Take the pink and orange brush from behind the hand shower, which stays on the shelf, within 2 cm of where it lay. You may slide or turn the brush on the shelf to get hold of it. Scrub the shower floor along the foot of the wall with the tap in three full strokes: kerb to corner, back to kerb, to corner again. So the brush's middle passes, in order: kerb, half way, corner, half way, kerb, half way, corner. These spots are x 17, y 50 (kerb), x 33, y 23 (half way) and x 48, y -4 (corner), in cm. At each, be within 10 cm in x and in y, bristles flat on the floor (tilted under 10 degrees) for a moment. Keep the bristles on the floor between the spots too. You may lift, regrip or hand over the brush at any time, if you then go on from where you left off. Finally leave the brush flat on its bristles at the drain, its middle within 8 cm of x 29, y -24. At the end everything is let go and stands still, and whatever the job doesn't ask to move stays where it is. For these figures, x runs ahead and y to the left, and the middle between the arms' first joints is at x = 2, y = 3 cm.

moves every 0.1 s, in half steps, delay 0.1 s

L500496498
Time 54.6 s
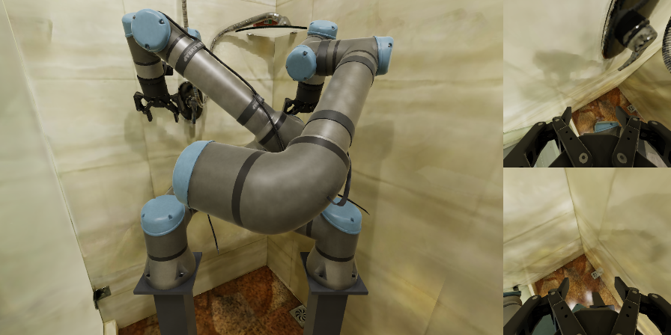C521 R544539457500589547600500499088 L421535458496588548600503503088

L499484494496504500500
L497464486492510499500
L494444479488516499500
L491428471486520499500
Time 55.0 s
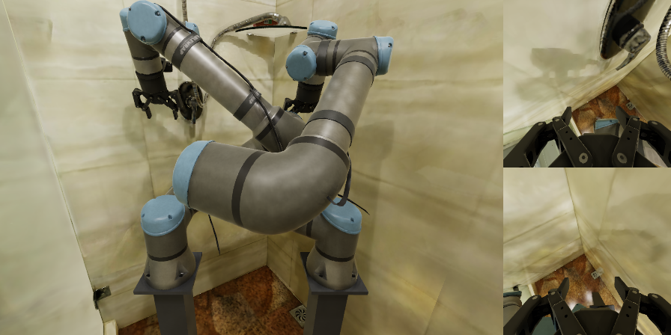C521 R544539457500589547600500499088 L421531456498589545600503499088

L487416467484522498500
L484406460482528496500
L480400456480530496500
L475396451481536494500
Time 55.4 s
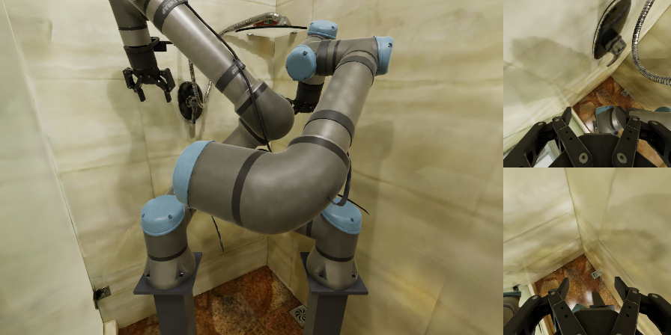C521 R544539457500589547600500499088 L419516450505593536599501484088

L469396449481538492500
L465400446481540490500
L461406446481540488500
L459414446483542488500
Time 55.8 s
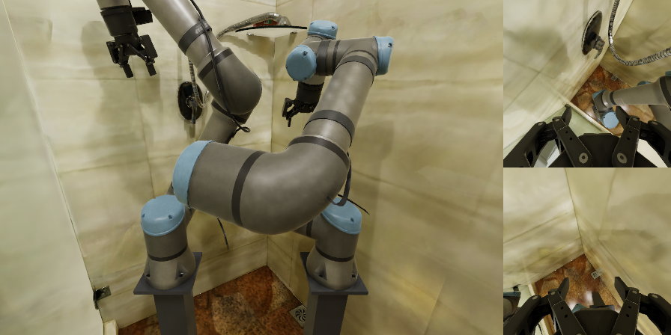C521 R544539457500589547600500499088 L414497441517596521592492461088

L457422447483544486500
L459432448485542486500
L459442450488540485500
L461454454491536485500
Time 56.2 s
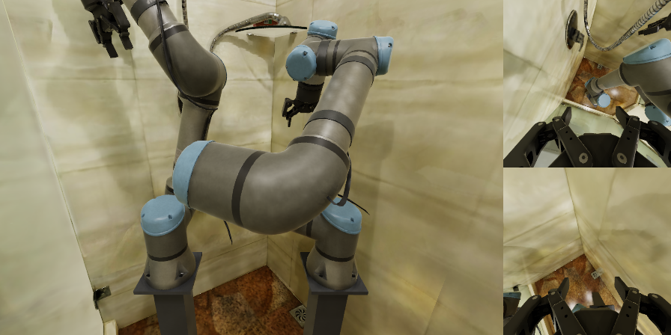C521 R544539457500589547600500499088 L406483431529596505577480440088

L462464458491534485500
L467472464493528487500
L475480471495524489500
L482486480497518492500
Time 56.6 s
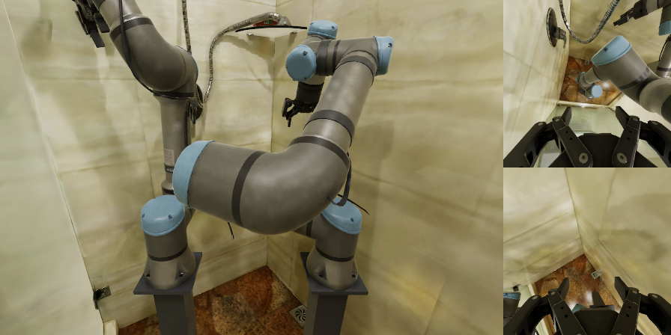C521 R544539457500589547600500499088 L400477424537593494562471427088

L487492487497512494500
L493496493498504496500
hold
hold
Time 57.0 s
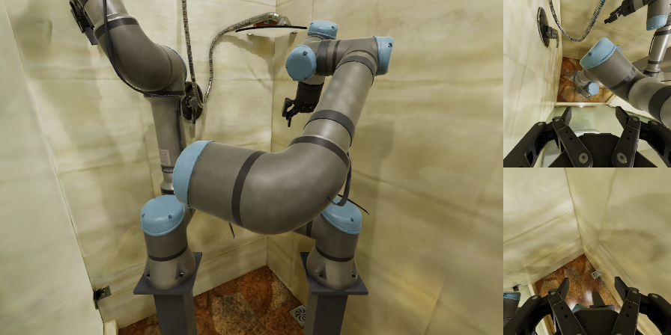C521 R544539457500589547600500499088 L398475421540591490556467424088

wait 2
L500500496
L504496482504498502500
L508490461508496505500
L514484443511494507500
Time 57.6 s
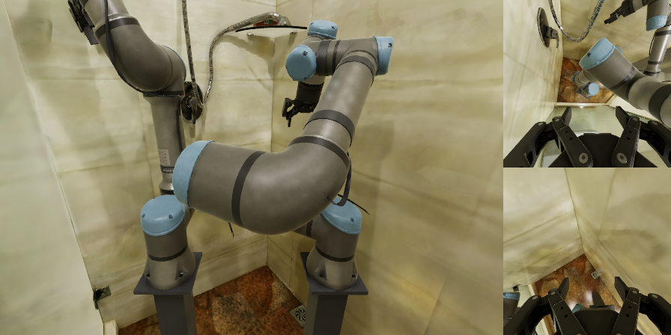C521 R544539457500589547600500499088 L398475420540591492556469423088

L521482434511494507500
L531480435511492509500
L538482442511492509500
L541484452509492511500
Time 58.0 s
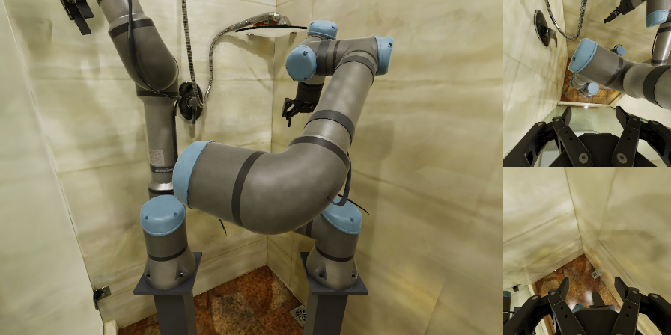C521 R544539457500589547600500499088 L402472408535594500561477424088

L542486464507494511500
L537488476505494511500
L529492487503496506500
L519496494
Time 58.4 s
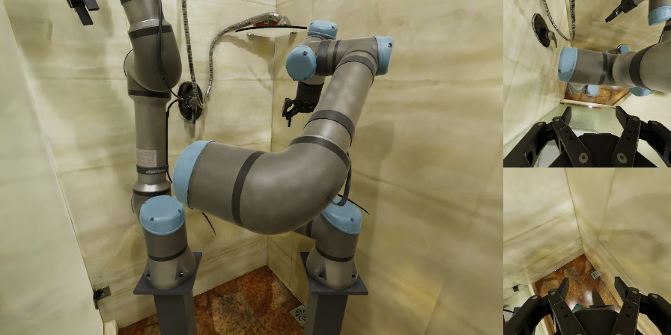C521 R544539457500589547600500499088 L409469402529595506565485426088

L508498499
hold
hold
hold
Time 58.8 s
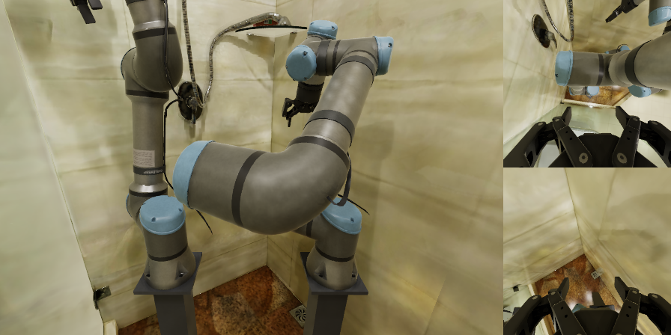C521 R544539457500589547600500499088 L411469402528596507566486426088

hold
R500492502
R502470504502500496500
R503434510503500494500
R504398519507500491500
R503370528509498489500
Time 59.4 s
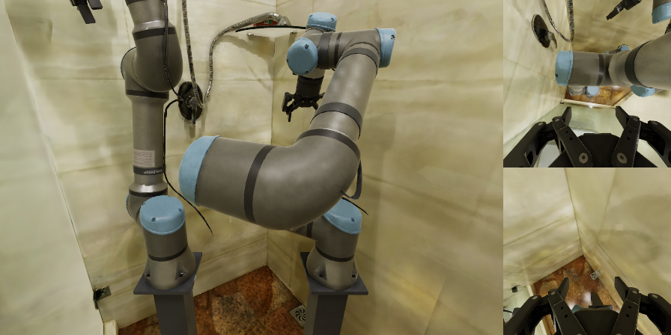C521 R544532458502588548600498499088 L411469402528596507566486426088

R500346538513498487500
R493328548515500488500
R486314559519500490500
R475308568523500492500
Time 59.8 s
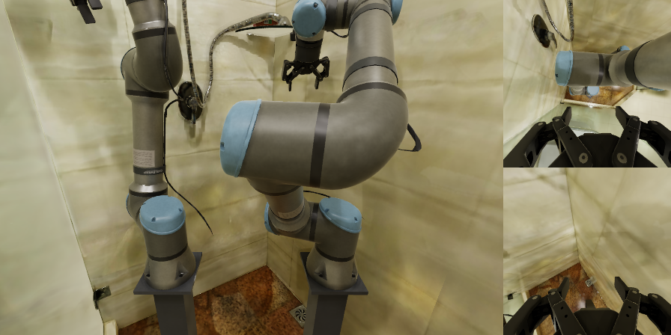C521 R543504465508583555600491499088 L411469402528596507566486426088

R464306575527500495500
R448310575528500499500
R436318574530500501500
R427330569530500505500
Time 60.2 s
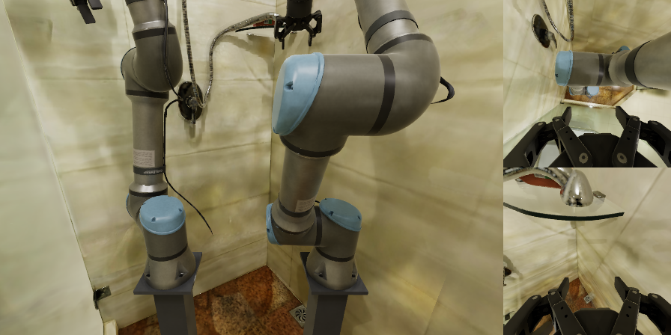C521 R536469478510573568599488497088 L411469402528596507566486426088

R419346560529500509500
R418366550527500511500
R421388540523498512500
R432412531519500510500
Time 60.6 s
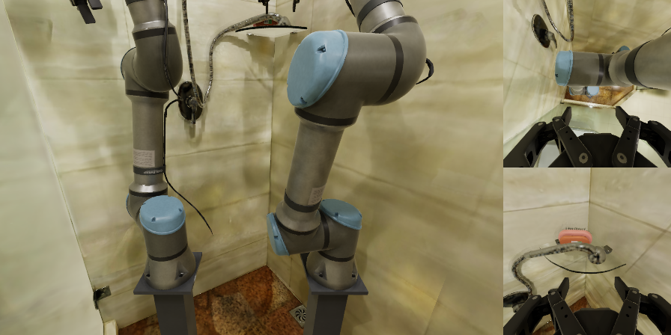C521 R522442488507560580600494496088 L411469402528596507566486426088

R448434521515500510500
R467462511510500505500
R485482505
R496496502
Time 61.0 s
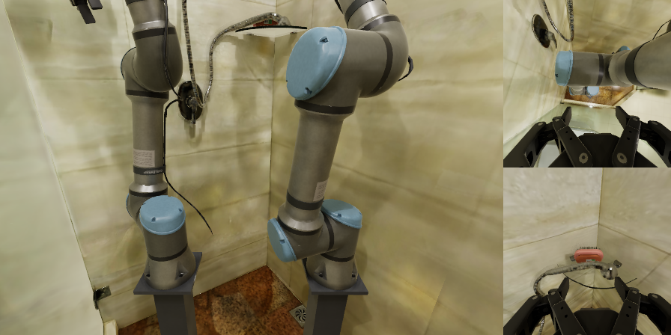C521 R513431492504553585600499496088 L411469402528596507566486426088

hold
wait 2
R499504548
R500516637500504500500
R504522673
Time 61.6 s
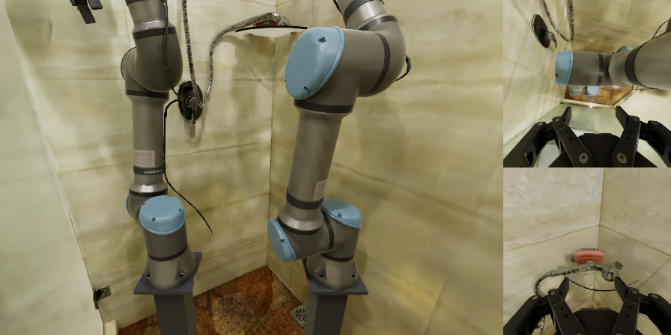C521 R513431497504553585600500496088 L411469402528596507566486426088

R504516613
R502504534
hold
hold
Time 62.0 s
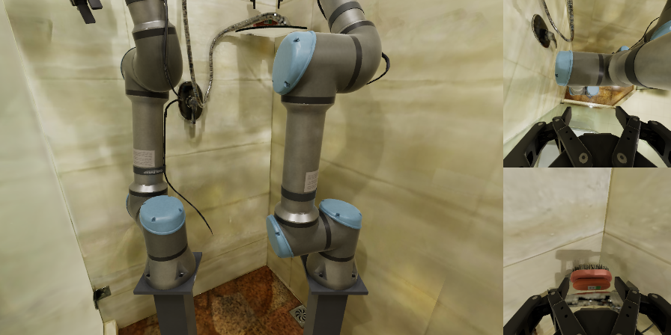C521 R513434515505553585600499494088 L411469402528596507566486426088

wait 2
R502506504496502502500
R501510506492502501500
R501514510490502501500
R501512508492500501500
R501512508492500501500
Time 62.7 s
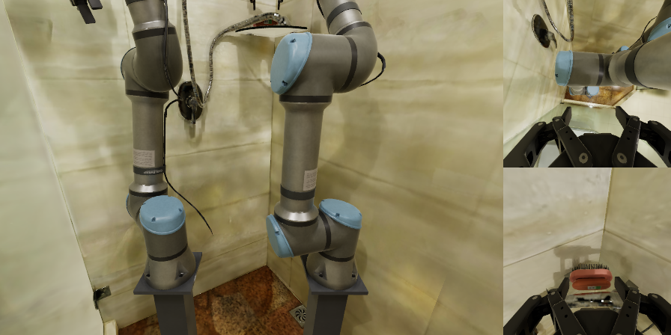C521 R513436516506557582600500494088 L411469402528596507566486426088

R501510506494500501500
R501510506494500499500
R501510506
R501508506
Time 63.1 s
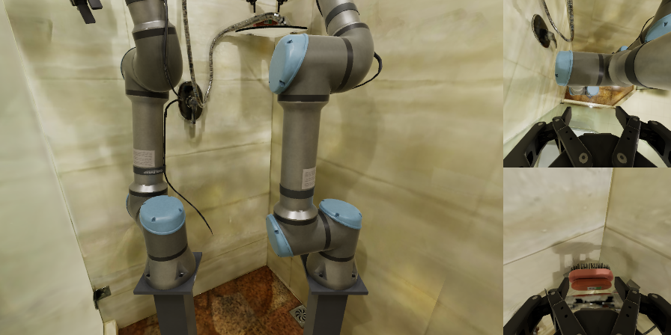C521 R513438517505560580600500494088 L411469402528596507566486426088

R500506504
R500506504
R500506502
R500504502
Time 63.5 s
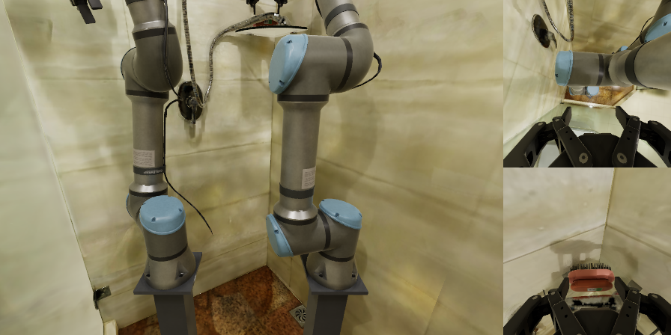C521 R513439518505560579600500494088 L411469402528596507566486426088

R502504502
R502504502
R502506504
hold
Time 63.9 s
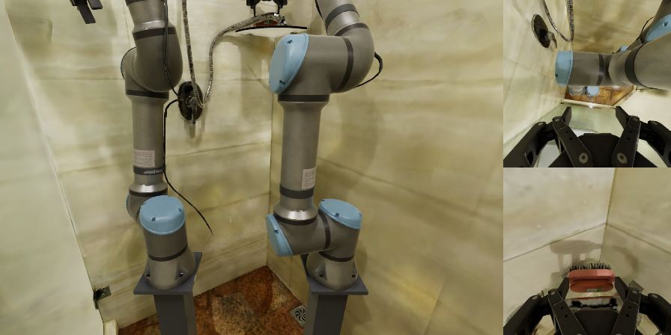C521 R513440518505560579600500494088 L411469402528596507566486426088

R500502502
R500502502
R500504502
R502504502
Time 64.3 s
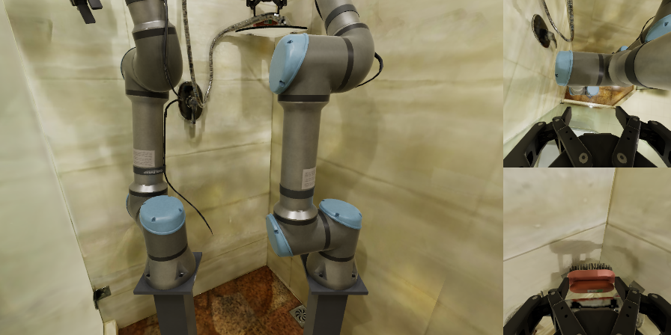C521 R513440519505560579600500494088 L411469402528596507566486426088

R502504502
hold
hold
hold
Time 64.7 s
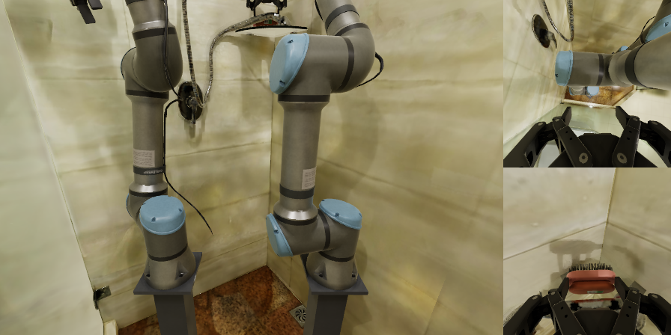C521 R514441519505560579600500494088 L411469402528596507566486426088

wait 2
R500502504
R501504506
R501504508
R501504508502500500500
R499502508506500501500
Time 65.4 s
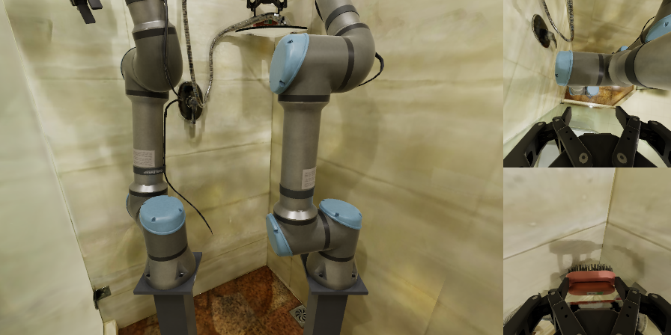C521 R514441520505560580600500494088 L411469402528596507566486426088

R501502508508500501500
R501500506506500499500
R502502504
R500504504
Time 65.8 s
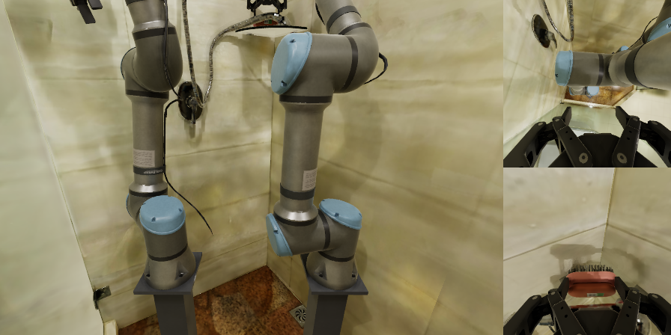C521 R514441521505557582600500494088 L411469402528596507566486426088

R500506504
R499506506
R499508506
R499508506
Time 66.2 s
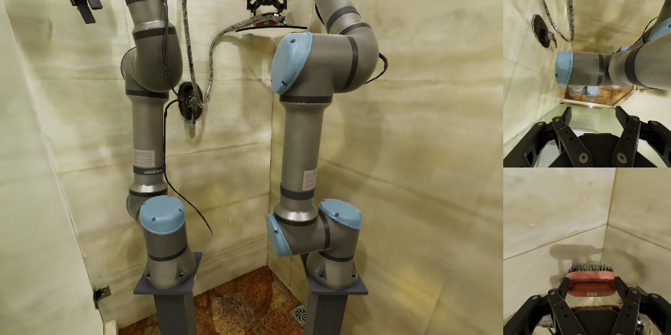C521 R514442522505557582600500494088 L411469402528596507566486426088

R499508506
R501508506
R501508506
R499508506
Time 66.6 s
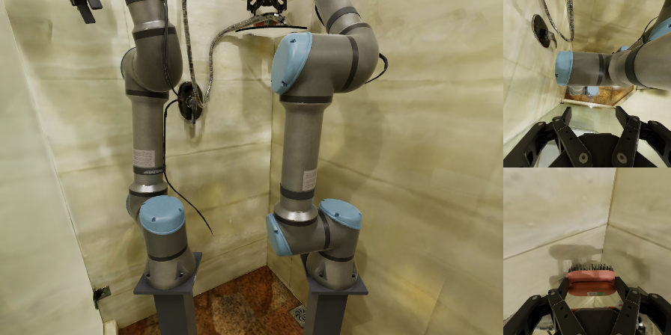C521 R514442523505556582600500494088 L411469402528596507566486426088

R500508504
R500508504
R500508504
R500506504
R500506504
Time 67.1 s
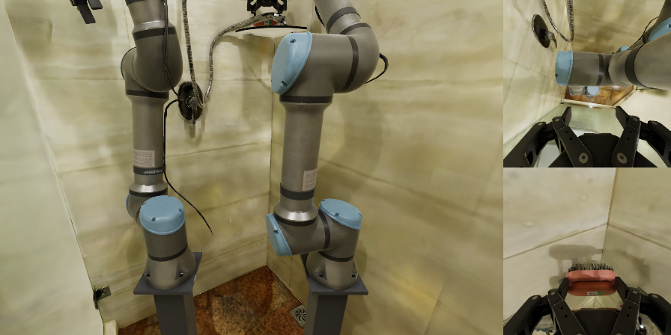C521 R514442523505556582600500494088 L411469402528596507566486426088

R500506504
R500506502
R500506502
R500506502
R500506504
R500506502
R500506502
R500506502
R500506504498500500493
R500506504498500500493
R500506502498500500493
R500506502500500500495
R498496500
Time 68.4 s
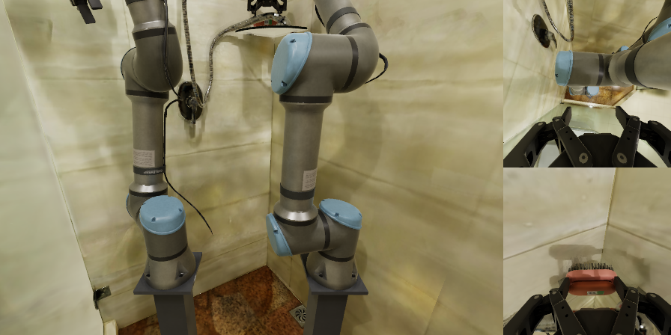C521 R514442523505556582600500494085 L411469402528596507566486426088

R498486498
R498486498
R500492498
hold
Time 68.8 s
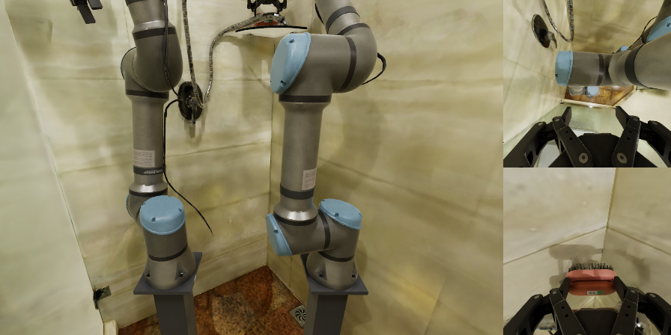C521 R514441523505556582600500494085 L411469402528596507566486426088

hold
R500490498502502500490
R498476496506502501490
R499468494510502499490
R499466494510502499490
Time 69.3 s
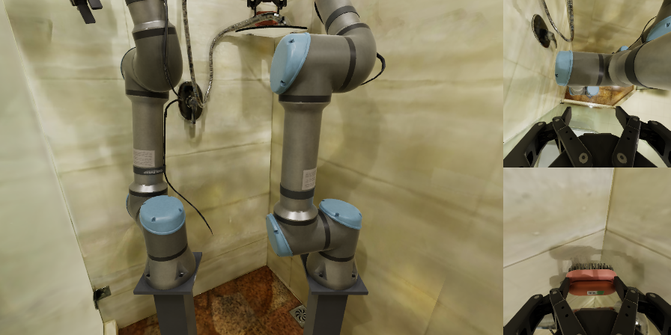C521 R514438522506555584600500493085 L411469402528596507566486426088

R501468494510502499490
R501468494510502499490
R500470496510502499490
R499468494510502499490
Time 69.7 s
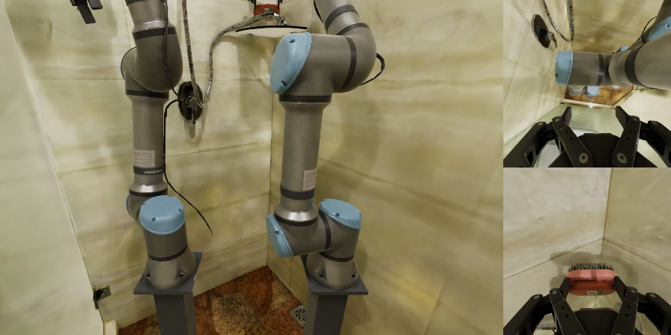C521 R514433521508549587600500491085 L411469402528596507566486426088

R499464492510502499490
R499466494510502499490
R499466494510502499490
R500470496508502499490
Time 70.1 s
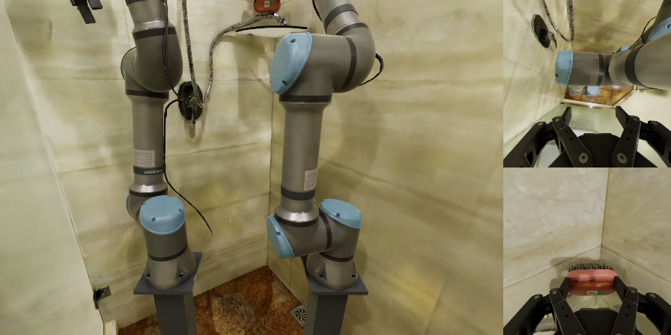C521 R514426520509544590600500490085 L411469402528596507566486426088

R500482496
R500492500
hold
hold
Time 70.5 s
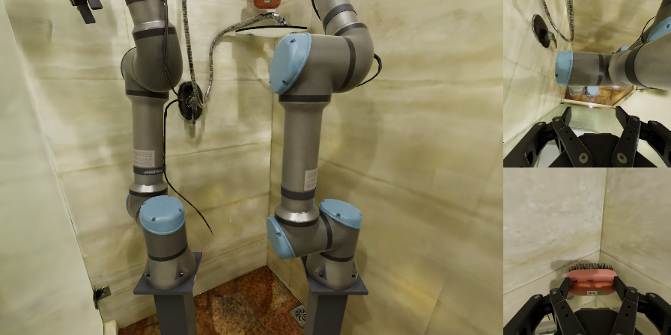C521 R514423519510541591599500489085 L411469402528596507566486426088

hold
hold
R492502477498502502490
R476506421493508505490
R465508348487514507490
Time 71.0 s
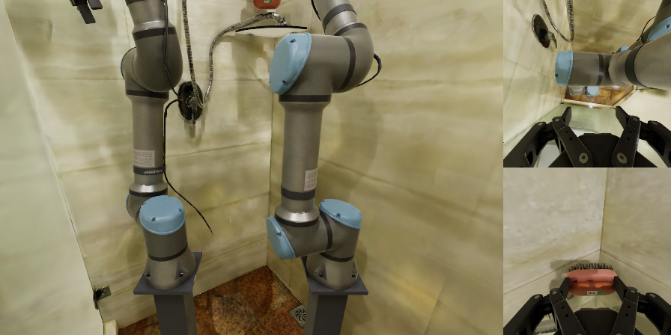C521 R513424517510542590599500488085 L411469402528596507566486426088

R473500294487518505490
R497490280492518499490
R518482309498514498490
R523482372502508496490
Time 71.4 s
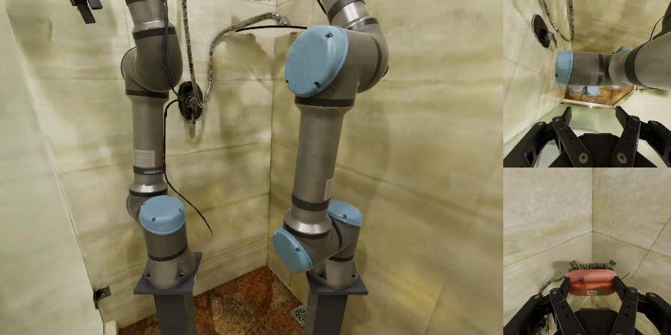C521 R509424483519548586598500478085 L411469402528596507566486426088

R516488441
R505496486
hold
hold
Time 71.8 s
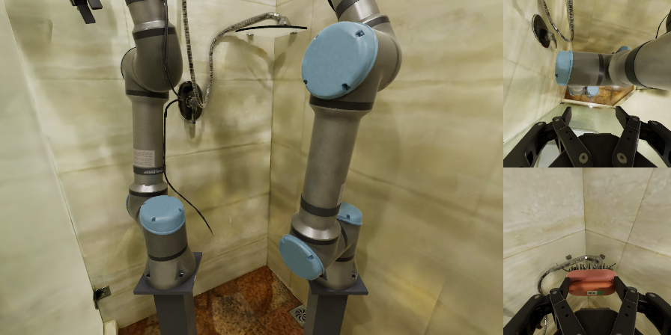C521 R512422471522547586597499476084 L411469402528596507566486426088

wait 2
R498504500
R494518503498502504490
R487538507493502505490
R483562512489504509490
R478584514487504509490
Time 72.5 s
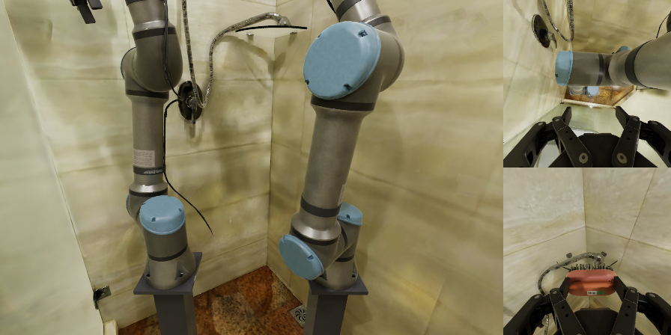C521 R510427472521550584597501475084 L411469402528596507566486426088

R476604514485506512490
R475624511481508512490
R477644510478512516490
R479664504476514516490
